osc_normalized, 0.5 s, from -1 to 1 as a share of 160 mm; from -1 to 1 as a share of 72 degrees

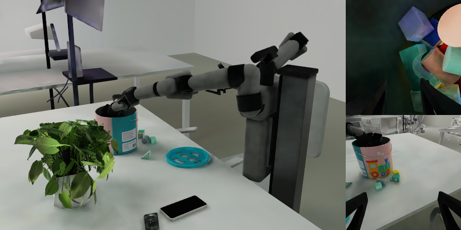R 402 -224 254, 78 61 -15, 62 -79 -1, 88. L 688 220 119, 57 -4 -82, -78 -34 -53, 40. Camera -660 1527 845, 55 -76 -34, -81 -59 0

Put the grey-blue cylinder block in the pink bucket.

[0.000, 0.000, 0.000, 0.000, 0.000, 0.000, -0.98, -0.087, -0.112, 0.325, -0.006, -0.002, -0.004, 0.07]
